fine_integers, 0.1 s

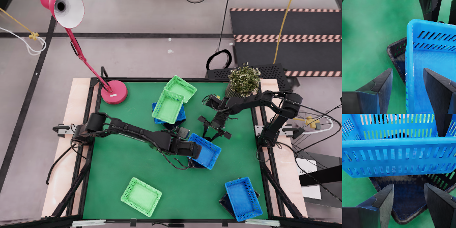R -8 -153 62, -75 52 -40, 57 82 0, 32. L -35 -58 93, 33 -47 -82, -49 -83 28, 32. Camera -289 19 1048, 39 0 -92, 1 -100 0
-801,-15250,6233,-6030,-19114,-3921,3184,-3534,-5843,9282,25938,-5957,6293,3201

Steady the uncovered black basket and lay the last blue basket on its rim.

-757,-15317,6935,-6071,-19291,-3901,3228,-3327,-5387,11215,25908,-6030,6302,3224
